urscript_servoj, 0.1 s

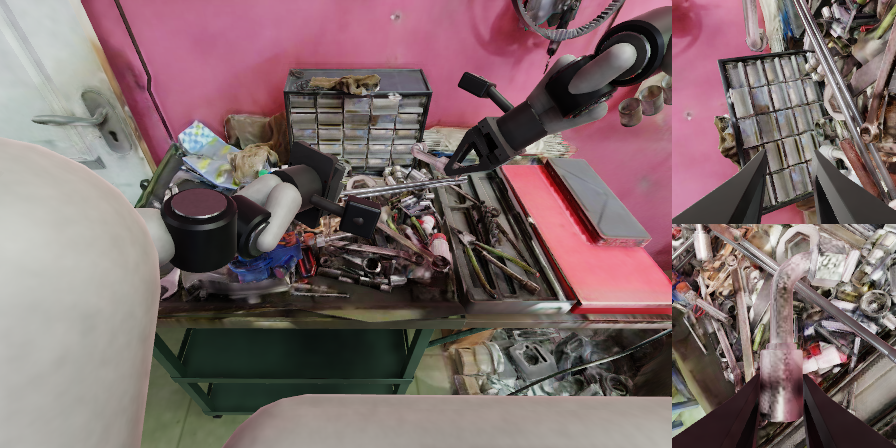R joints -83 54 -78 -90 83 42 -33, 513 -133 185, 18 61 -77, 68 -64 -35, 26. L joints -40 76 -64 -146 -37 26 -8, 471 55 199, 77 -53 -37, -27 26 -93, 28. Torso joints 540. Base. Camera 65 61 505, 70 0 -71, 1 -100 0
servoj([-1.4533, 0.9463, -1.3640, -1.5726, 1.4501, 0.7336, -0.5844]) # right
rq_move(182) # right
servoj([-0.7028, 1.3313, -1.1211, -2.5554, -0.6449, 0.4479, -0.1448]) # left
rq_move(175) # left
set_torso([0.540])
set_base([0.000, 0.000, 0.0000])

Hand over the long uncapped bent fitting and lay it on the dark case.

servoj([-1.4476, 0.9579, -1.3644, -1.5622, 1.4340, 0.7340, -0.5834]) # right
rq_move(255) # right
servoj([-0.7460, 1.3297, -1.1221, -2.5400, -0.6316, 0.4244, -0.2137]) # left
rq_move(176) # left
set_base([0.000, 0.000, 0.0001])
